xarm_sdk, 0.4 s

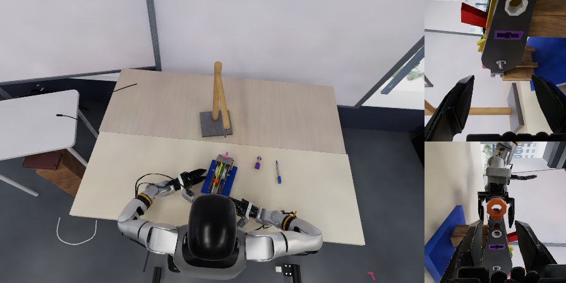R 180 -42 86, 31 95 0, 1 -1 100, 36. L 284 47 86, 44 -90 -2, -4 0 -100, 63. Camera -91 8 1041, 49 1 -87, 7 -100 2
right.set_servo_cartesian([180.3, -42.3, 86.1, 89.7, -0.6, 162.0])
right.set_gripper_position(379)
left.set_servo_cartesian([283.8, 46.5, 85.7, -90.9, -2.0, -153.6])
left.set_gripper_position(656)

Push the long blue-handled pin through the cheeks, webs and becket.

right.set_servo_cartesian([173.7, -124.4, 105.3, 86.9, -23.3, 145.9])
right.set_gripper_position(424)
left.set_servo_cartesian([283.8, 46.5, 85.7, -90.9, -2.0, -153.7])
left.set_gripper_position(655)
